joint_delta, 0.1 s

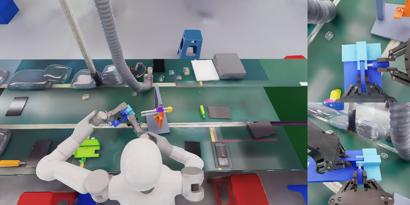R joints 33 14 -61 -109 41 38 -40, 478 126 177, 83 49 -27, 54 -83 17, 12. L joints -76 64 76 -108 -55 48 -21, 499 177 175, 52 -42 -74, -79 -56 -25, 8. Camera -97 -16 1244, 55 -3 -84, -4 -100 2

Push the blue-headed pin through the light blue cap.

R511489503515502500506488 L500500500500500500500492
